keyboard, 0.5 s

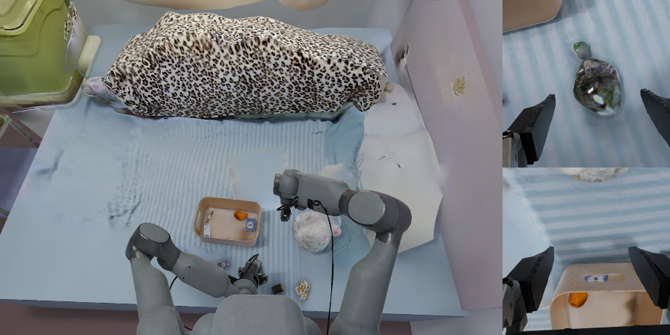R 132 1225 451, -3 100 0, -12 -1 -99, 66. L 9 1343 236, 12 91 39, 96 0 -29, 71. Camera 1413, 0 88 48, 100 0 0

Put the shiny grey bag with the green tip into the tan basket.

L> a1 f2 s1
